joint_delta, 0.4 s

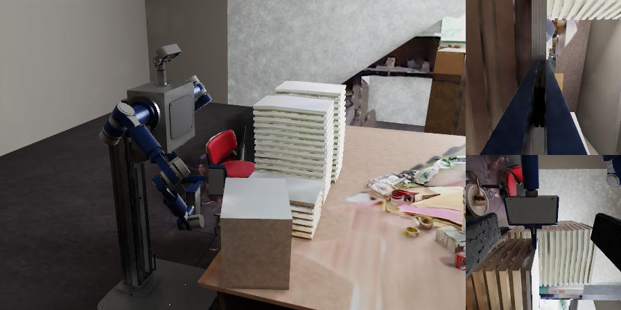R joints -36 71 -40 -70 36 -57 -76, 194 -45 221, -16 99 0, 0 0 100, 86. L joints -38 -112 129 -93 -23 -57 -31, 309 216 184, 97 24 0, 0 0 100, 0. Camera 941 -1680 1054, -32 88 -34, 94 34 0

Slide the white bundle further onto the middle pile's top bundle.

L581534531448524474495554
